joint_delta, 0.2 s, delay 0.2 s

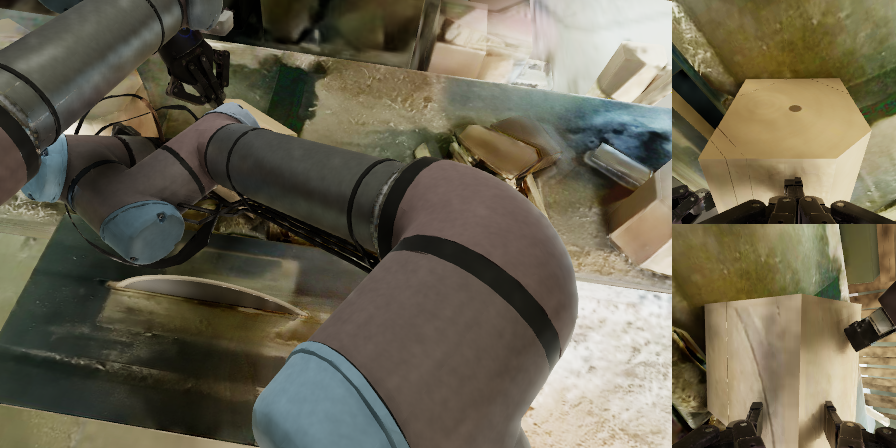R joints 133 -47 76 -116 -139 179, 572 97 115, 48 -57 -66, 50 -44 75, 52. L joints 70 -47 62 -90 -121 118, 662 105 144, -38 -41 -83, 73 -68 0, 1. Camera 77 -4 760, 49 -9 -87, -10 -99 5

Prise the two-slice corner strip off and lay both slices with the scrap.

R509511453590500547460 L500500500500500500499
